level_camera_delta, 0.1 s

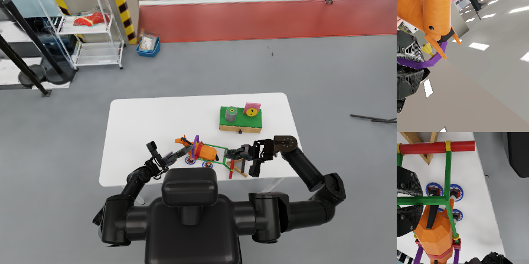R 154 1162 478, -70 69 16, -68 -72 13, 14. L -30 1058 480, 84 -48 26, -22 -73 -65, 13. Camera 1280, 0 88 47, 100 0 0

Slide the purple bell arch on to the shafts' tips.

R492500502500500500486 L498500499501496500487
